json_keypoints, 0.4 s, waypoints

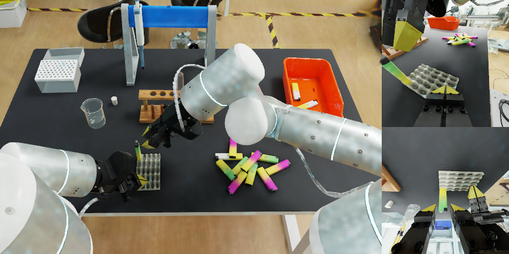R 644 125 90, -1 67 -74, -100 -2 -1, 30. L 550 138 20, 31 -64 -71, -90 -43 -1, 0. Camera 66 24 859, 63 -2 -78, -2 -100 1
{"right": {"points": [645.2, 44.1, 179.1, 669.0, 125.4, 90.5, 619.2, 124.2, 90.0]}, "left": {"points": [512.7, 214.9, 105.2, 540.5, 134.0, 20.4, 558.6, 142.5, 20.6]}}

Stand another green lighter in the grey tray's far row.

{"right": {"points": [644.5, 34.4, 215.6, 674.4, 116.6, 127.9, 612.9, 115.1, 127.0]}, "left": {"points": [512.6, 214.9, 105.3, 540.4, 134.1, 20.5, 558.5, 142.6, 20.6]}}
